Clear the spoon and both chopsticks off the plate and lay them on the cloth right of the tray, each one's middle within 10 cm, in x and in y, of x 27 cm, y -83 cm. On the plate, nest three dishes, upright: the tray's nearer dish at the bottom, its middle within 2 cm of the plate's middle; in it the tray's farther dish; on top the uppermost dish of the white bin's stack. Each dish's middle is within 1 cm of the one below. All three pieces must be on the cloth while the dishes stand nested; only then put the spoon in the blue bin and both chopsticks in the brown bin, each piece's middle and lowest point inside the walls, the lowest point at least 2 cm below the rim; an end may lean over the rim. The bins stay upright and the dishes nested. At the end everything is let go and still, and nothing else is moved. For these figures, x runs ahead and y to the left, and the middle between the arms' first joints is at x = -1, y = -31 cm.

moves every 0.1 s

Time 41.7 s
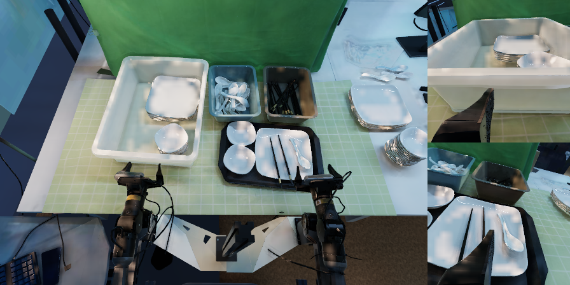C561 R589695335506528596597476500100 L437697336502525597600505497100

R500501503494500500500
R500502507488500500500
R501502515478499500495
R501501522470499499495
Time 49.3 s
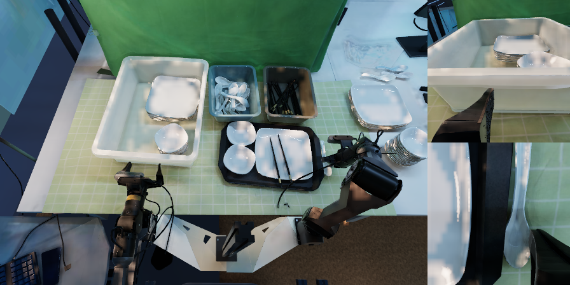C561 R621725350500599517600500500000 L437697336501525597600505497100

R494501499
R499498502
R500497502
R500497502
R500497502
R500498502
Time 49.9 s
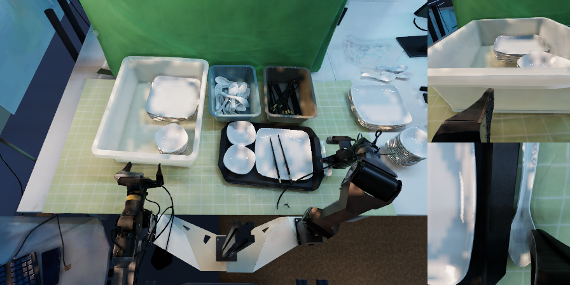C561 R620725349499599516600501500000 L437697336501525597600505497100

R500499502
R500499502
hold
hold
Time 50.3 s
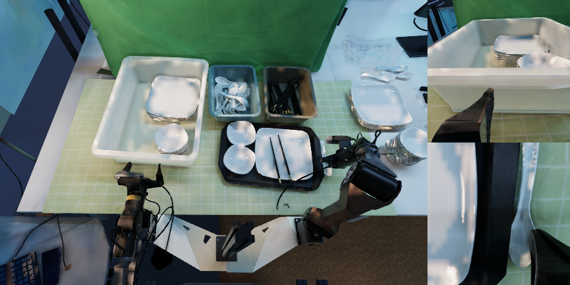C561 R620725349500599517600500500000 L437697336501525597600505497100

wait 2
R499502498
R497504497
R495505496
R495505497
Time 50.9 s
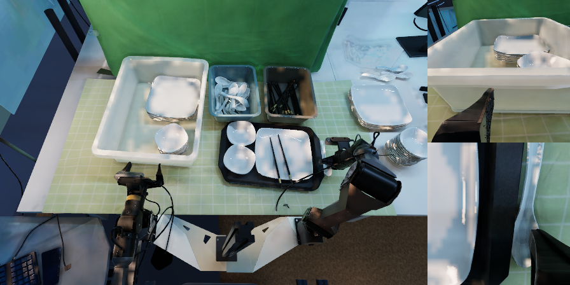C561 R619726348500599516600500500000 L437697336501525597600505497100

R497506499
R499507500
R500505501
R500507500
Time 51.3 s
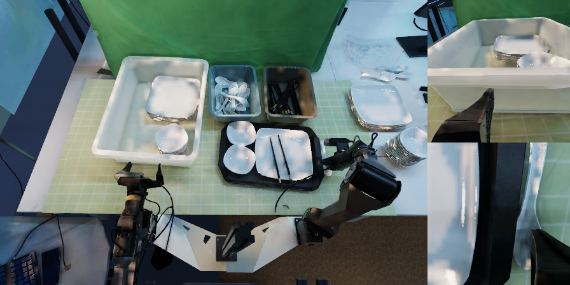C561 R619727348501598517600499501000 L437697336501525597600505497100

R499509500
R498511500
R498512500
R501509499
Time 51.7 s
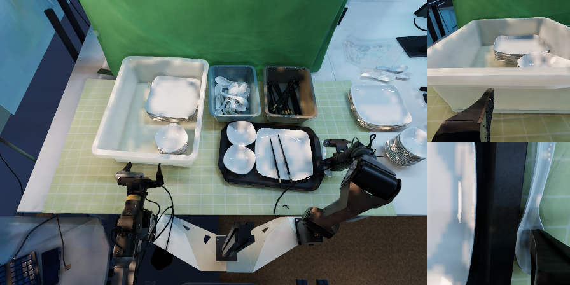C561 R619729348501598517600499500000 L437697336501525597600505497100

R504506498
R506504498
R509504497
R508503498
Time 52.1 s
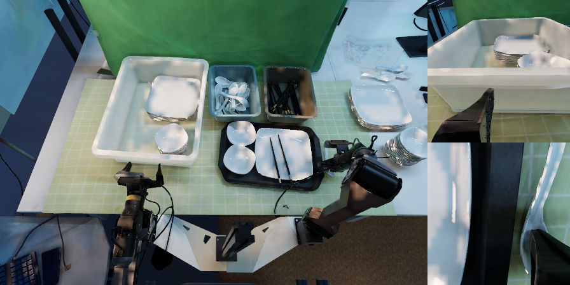C561 R620730347501598517600499501000 L437697336501525597600505497100

R509503498
R509503498
R510503498
R500500500500500500500
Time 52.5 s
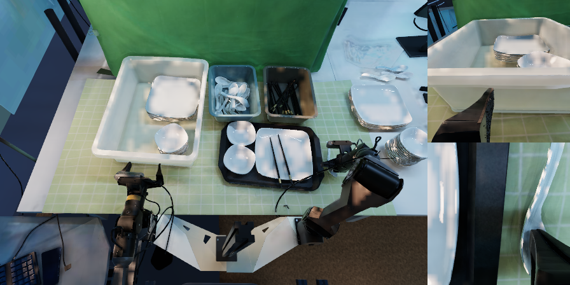C561 R623730347502598518600498501000 L437697336501525597600505497100

R500500500
hold
hold
hold
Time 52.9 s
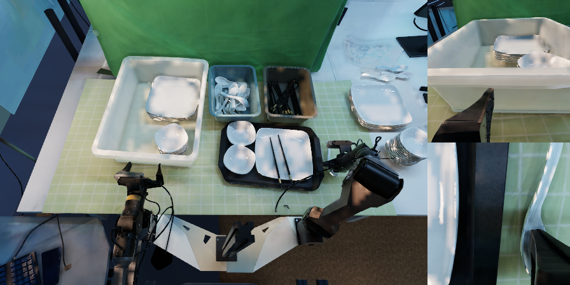C561 R623730347502598518600498501000 L437697336501525597600505497100

R500501500
R501503500
R505505500
R509506500
R513505499
R514505499
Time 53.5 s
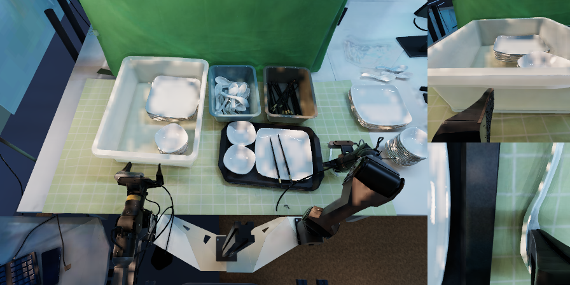C561 R625730347502598518600498501000 L437697336501525597600505497100

R513505498
R510504499
R509504498
R509504498
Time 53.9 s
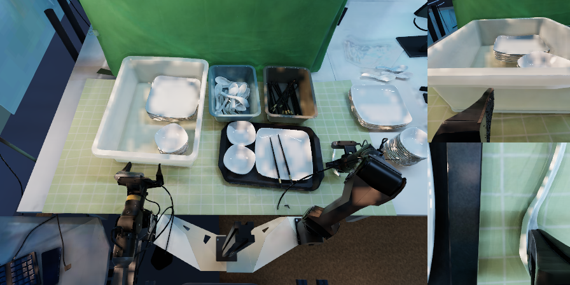C561 R628730347502598519600497501000 L437697336501525597600505497100

R509503497
R508503497
R504503497
R502503498
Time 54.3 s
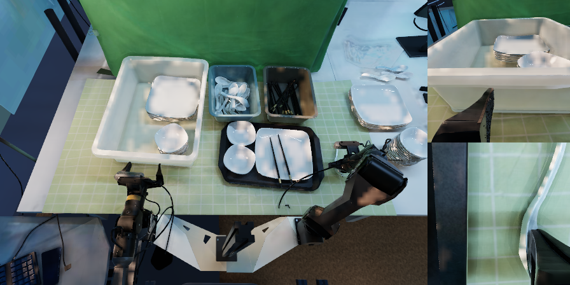C561 R631730347503598519600497501000 L437697336501525597600505497100

R501503498
R501503498
R500500500500500500500
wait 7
R497496500
R495491500
R493482502501500500514
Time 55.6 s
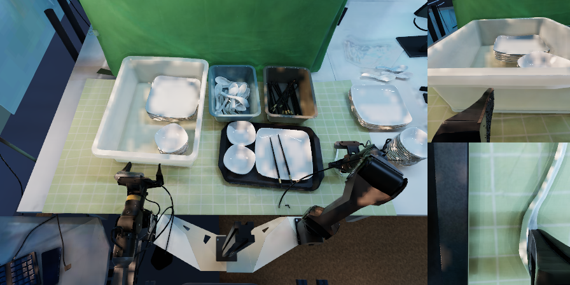C561 R630730347502598519600497501000 L437697336501525597600505497100

R492475505503501500507
R492467517513503501540
R492462528521506503540
R493467529521505503540
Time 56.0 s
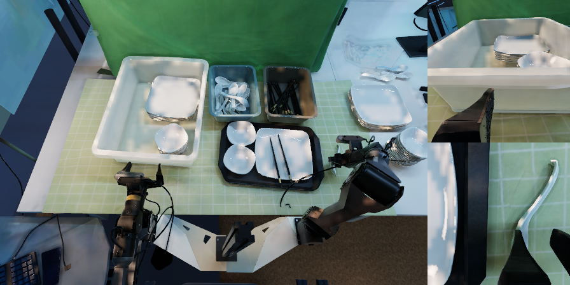C561 R627720352500595531600501496046 L437697336501525597600505497100

R496475524517503502530
R500485514510501500516
R502491508505501499506
R504494504503501498500
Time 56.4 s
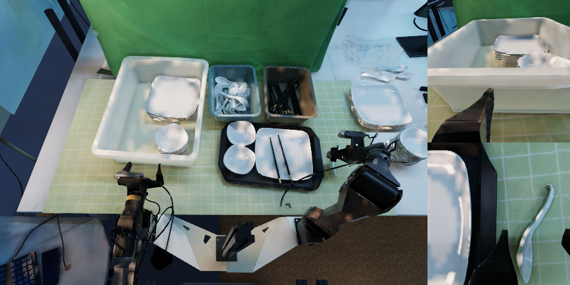C561 R625717356498592540600504495069 L437697336501525597600505497100

R504495503502501498500
R504495503502501498500
R504495503502501498500
R504495502
R503496502
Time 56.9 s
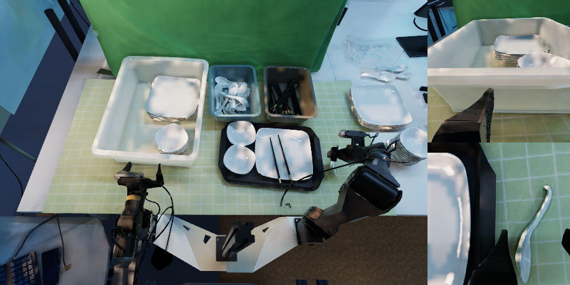C561 R625716357499591541600503494070 L437697336501525597600505497100

R502498501
R502499501
hold
hold
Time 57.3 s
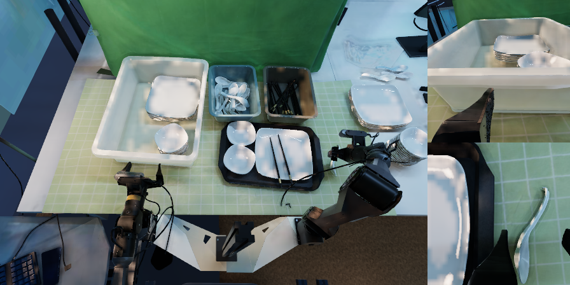C561 R626716357500591542600503494070 L437697336501525597600505497100

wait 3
R501505500498507500492
R502510500496514501492
R504518500494528501478
R504526499493538501481
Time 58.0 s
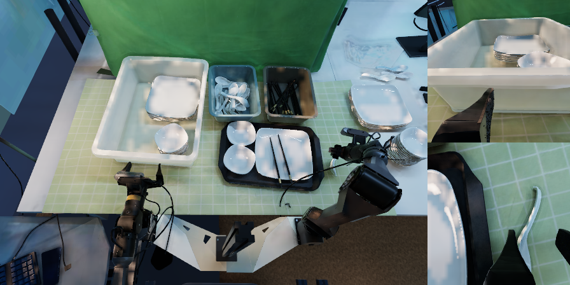C561 R628717358509592538596502474049 L437697336501525597600505497100

R504531500495539502481
R504533500497536502489
R503530501498523501495
R502525501499512500500
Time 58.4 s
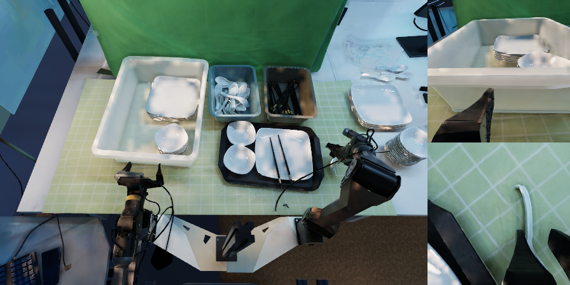C561 R630725359520593530581502441035 L437697336501525597600505497100

R500520501498503500500
R499517500
R497513498
R497510498
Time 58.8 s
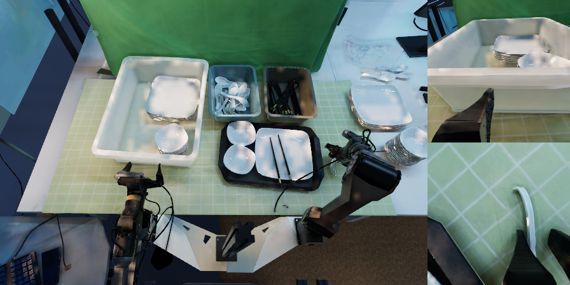C561 R631729359522593530578501438035 L437697336501525597600505497100

R496507498498498500465
R496507497498498500465
R496507497498498500480
R495507497498498501491
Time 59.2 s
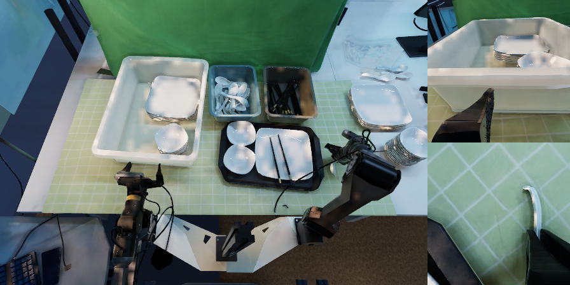C561 R631729360522593530579501438010 L437697336501525597600505497100

R496506496498499501491
R496506496498499501491
R496506496
R496505496
R496505496
R496505496
R497505496
R497505496
R496505496
R496505496
R498496496
R499487496498498501491
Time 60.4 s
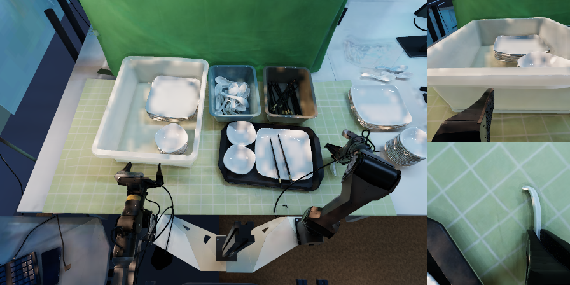C561 R631729360522593530579501439010 L437697336501525597600505497100

R511482495498492500491
R525478497499487499491
R537483501501485499491
R541491503502484500491
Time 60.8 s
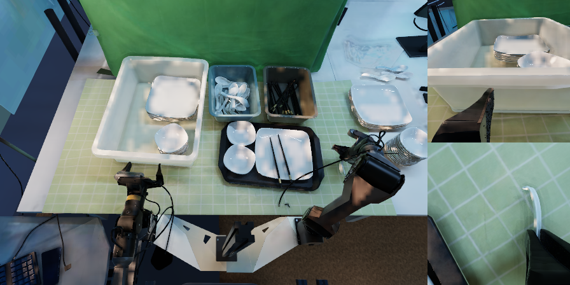C561 R638726358518593531587500450010 L437697336501525597600505497100

R530503502501488501491
R518509501500493501491
R508508502
R506505503
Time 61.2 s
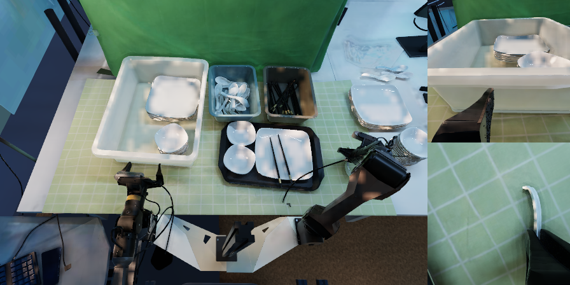C561 R643729358514594531590501457010 L437697336501525597600505497100

R506502502
R505501501
R504500500501500501523
R504500500501501501523
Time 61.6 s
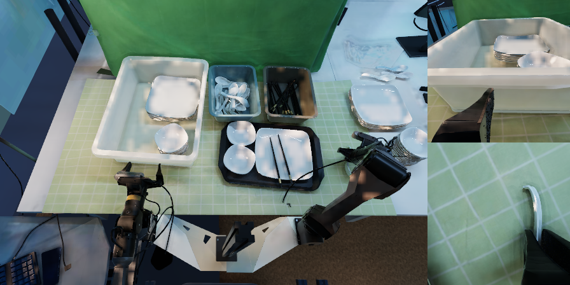C561 R644730359513594532591501458023 L437697336501525597600505497100

R504500500501501500516
R503496501
R503496502
R503496502
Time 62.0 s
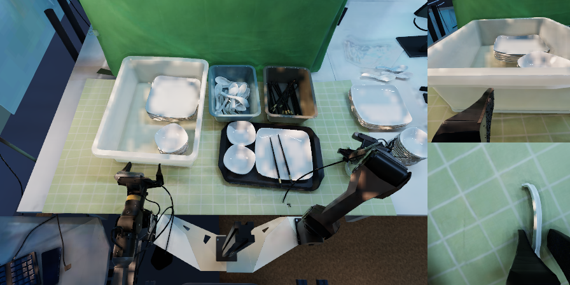C561 R644731358513594532590502457031 L437697336501525597600505497100

R502496502
R502496502
R501497502
R501497501
R501498501
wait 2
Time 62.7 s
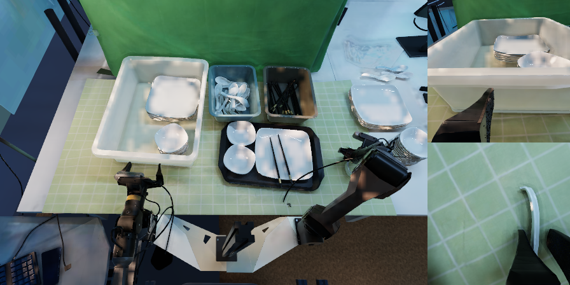C561 R645730359514594533590502457031 L437697336501525597600505497100

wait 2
R500490500
R500481500
R498462499503501498500
R495449497505502496500
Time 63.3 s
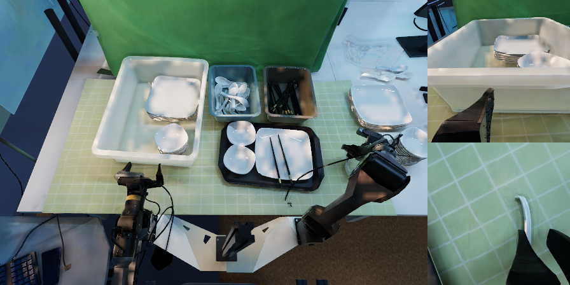C561 R645723360516592535590501457031 L437697336501525597600505497100

R482450495505501496508
R470458495504500497508
R446477493500496502510
R426494490496492506507
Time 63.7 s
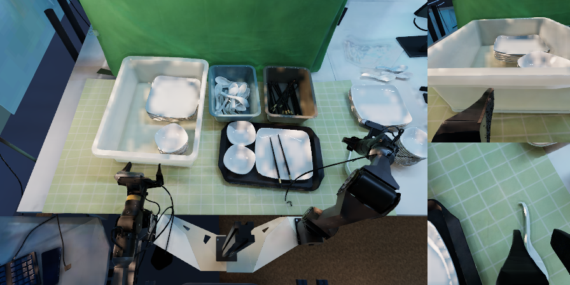C561 R636705360521588543590499457043 L437697336501525597600505497100

R415505487492488507512
R412507486491487507509
R412507485491484505512
R413507485490482504508
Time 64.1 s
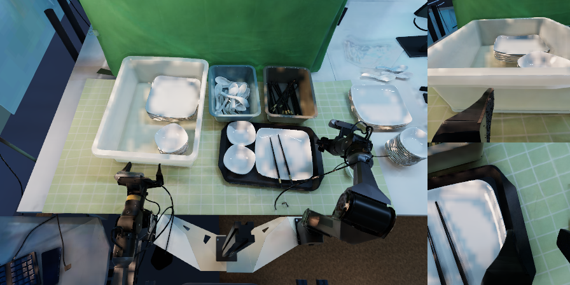C561 R607704358509591541596502474058 L437697336501525597600505497100

R414507485490479502510
R416506484490478501507
R426508484491478499506
R435510485491480498500
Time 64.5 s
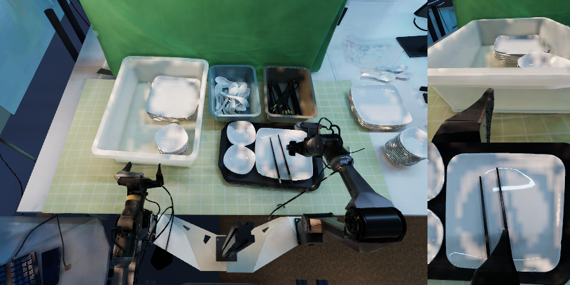C561 R582705356499593536600503496068 L437697336501525597600505497100

R456513489492486498500
R473517492493492498500
R488515494495497498500
R496511496496499498500
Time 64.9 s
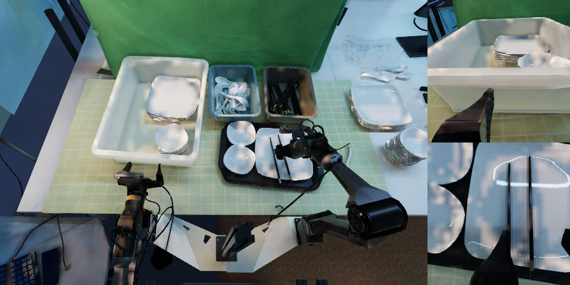C561 R570707354495595531600502509069 L437697336501525597600505497100

R500508497497499498500
R501507497498499498500
R501507497
R501507497
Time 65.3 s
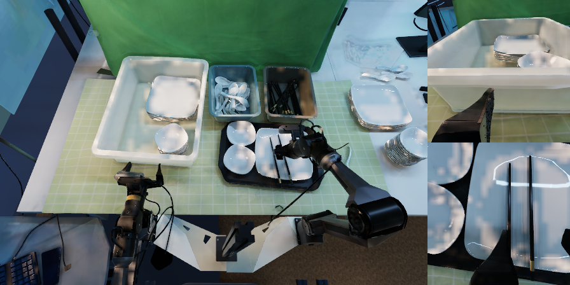C561 R570708354496595531600501509069 L437697336501525597600505497100

R500506497
R500504497
R500502498
hold
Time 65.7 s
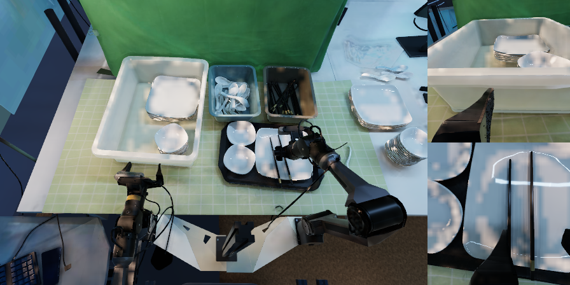C561 R570709353497596529600500509069 L437697336501525597600505497100

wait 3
R499512498
R499524496
R498535496
R497540497500501500500
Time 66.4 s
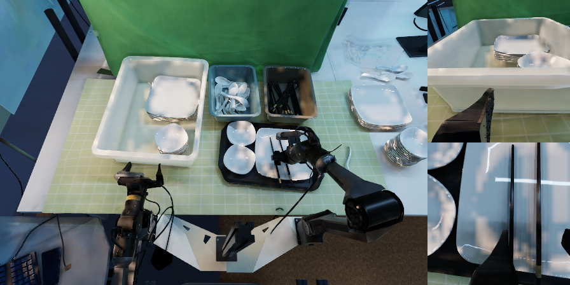C561 R570718351497596528600500509069 L437697336501525597600505497100

R498532500
R498522502
R499514503
R499510502
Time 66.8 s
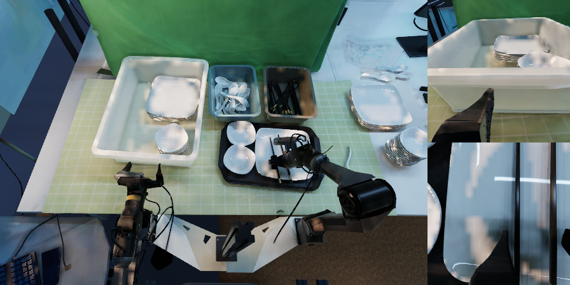C561 R570726351498596528600500509069 L437697336501525597600505497100

R499506501
R500502501
R500500501500500500460
R500500501500500500460
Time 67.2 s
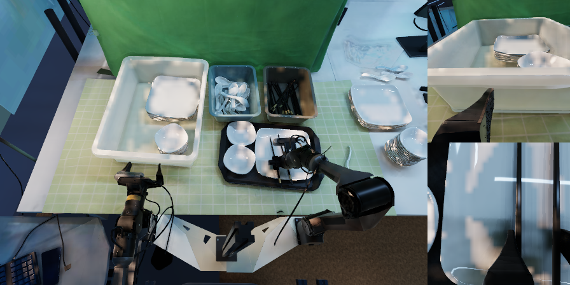C561 R569727351498596528600500509045 L437697336501525597600505497100

R500500501500500500460
R500500501500500500465
R500499501500500500478
R500499501500500501489
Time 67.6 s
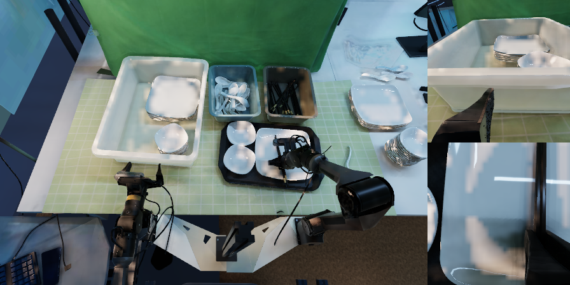C561 R569727351498596528600500509011 L437697336501525597600505497100

R500499501500500501489
R499499501500500500489
hold
hold
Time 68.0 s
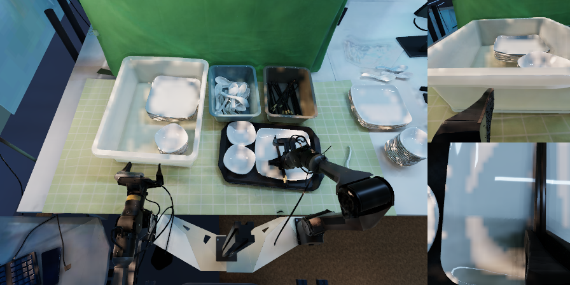C561 R569727351497596528600500509011 L437697336501525597600505497100

hold
hold
R501490501501500500490
R503481500502500501490
R517472502506502501490
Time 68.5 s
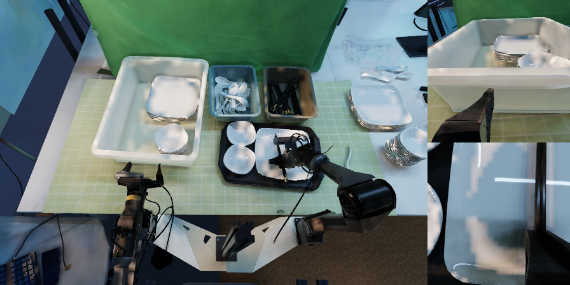C561 R570724351497596529600500508011 L437697336501525597600505497100

R530467503510504502490
R552477505508507501490
R568489505504509499490
R577498503500509498490
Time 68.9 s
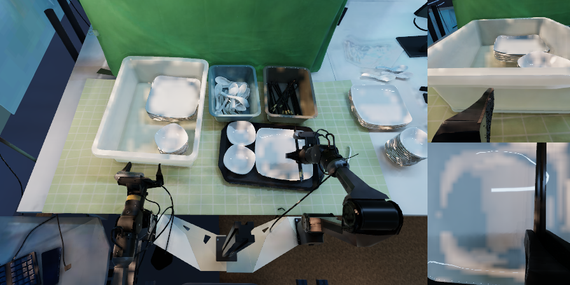C561 R588717354500593538600501498011 L437697336501525597600505497100

R579500503500507498490
R580500506501504497490
R580500508503501497490
R567509507501499499490
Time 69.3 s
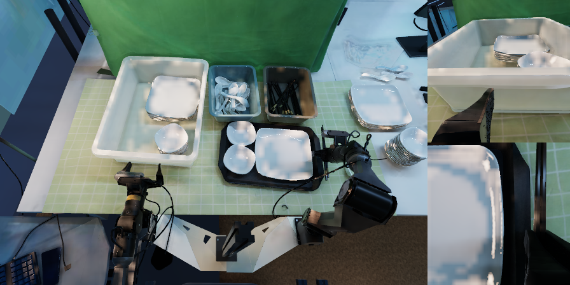C561 R615717356505592538600499491011 L437697336501525597600505497100

R555518506499498501490
R533526503497497503490
R518530501497497503490
R507525500498497502490
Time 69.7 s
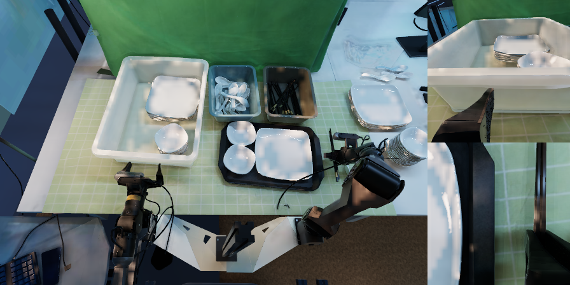C561 R625726357500594535600502494011 L437697336501525597600505497100

R504518501
R503511501
R502510499
R501507498
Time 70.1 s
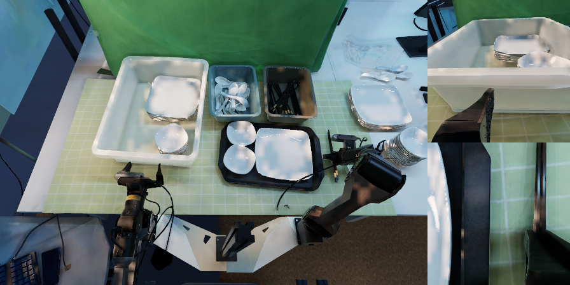C561 R626730358500594535600502495011 L437697336501525597600505497100

R500505497
R500503497500501500519
R500502497500501500519
R500502497500501500515
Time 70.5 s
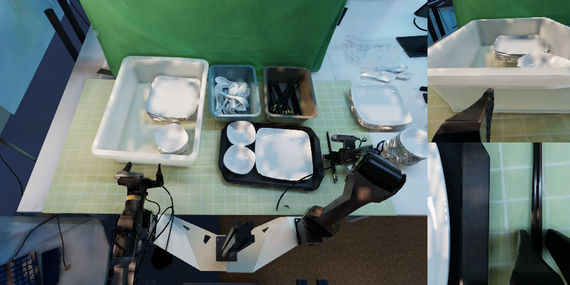C561 R626730358500593536600502495029 L437697336501525597600505497100

R500502497
R500502497
R500501498
hold
